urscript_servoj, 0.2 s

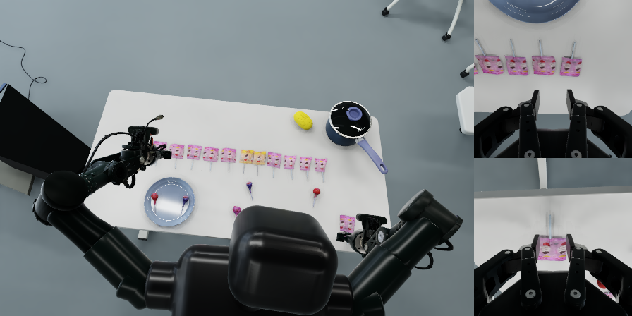R joints 93 -42 -82 113 -40 -28 -5, 224 -374 40, 29 -1 -96, 6 100 0, 40. L joints -97 53 35 -92 42 -17 22, 435 343 172, 42 -1 -91, 0 100 -1, 39. Camera -9 32 1268, 38 2 -92, 9 -100 1
servoj([1.6172, -0.7293, -1.4381, 1.9756, -0.7050, -0.4955, -0.0888]) # right
rq_move(140) # right
servoj([-1.6868, 0.9215, 0.6094, -1.5985, 0.7332, -0.3000, 0.3829]) # left
rq_move(142) # left

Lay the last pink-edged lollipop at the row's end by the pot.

servoj([1.5412, -0.7355, -1.3889, 1.9386, -0.7309, -0.5044, -0.1059]) # right
rq_move(139) # right
servoj([-1.6865, 0.9220, 0.6094, -1.5992, 0.7336, -0.3000, 0.3837]) # left
rq_move(140) # left
